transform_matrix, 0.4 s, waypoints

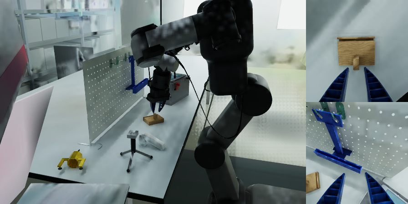R 361 -297 282, 75 34 -57, 42 -91 0, 38. L 293 -25 74, 18 -18 -97, -70 -71 0, 29. Camera -49 1175 575, 27 -90 -34, -96 -29 0
right matrix: 0.517 0.420 0.746 0.361 0.241 -0.908 0.344 -0.297 0.821 0.002 -0.571 0.282; gripper: 0.038
left matrix: 0.689 -0.702 0.180 0.293 -0.678 -0.712 -0.184 -0.025 0.257 0.005 -0.966 0.074; gripper: 0.029

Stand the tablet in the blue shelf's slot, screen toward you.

right matrix: 0.506 0.472 0.722 0.357 0.330 -0.879 0.344 -0.304 0.797 0.064 -0.600 0.281
left matrix: 0.689 -0.702 0.182 0.295 -0.676 -0.713 -0.187 -0.025 0.261 0.006 -0.965 0.079; gripper: 0.030
